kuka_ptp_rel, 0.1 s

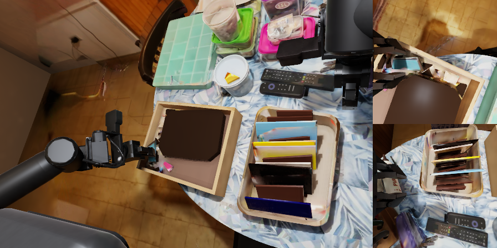R joints -101 -37 119 -98 -45 54 54, 422 -194 161, -23 2 -97, 97 -9 -23, 32. L joints -70 93 -103 -119 127 28 46, 282 402 96, 15 4 -99, 29 -96 0, 41. Camera 156 -173 743, 29 53 -79, 16 -85 -51

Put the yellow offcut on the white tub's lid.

R: GRIP(32.8)
L: PTP_REL {A1 0.24, A2 -0.30, A3 -0.27, A4 0.24, A5 -0.34, A6 -0.36, A7 -0.28}
L: GRIP(40.7)
